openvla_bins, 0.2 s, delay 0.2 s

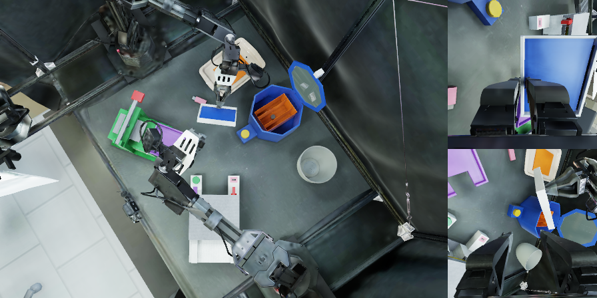R -70 -18 1041, 35 -37 86, 46 -73 -50, 40. L -14 -142 1144, -9 81 58, -7 58 -81, 5. Camera 1283, 1 -16 -99

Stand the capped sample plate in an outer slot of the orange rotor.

134 120 123 125 142 106 159 128 128 128 128 128 128 0
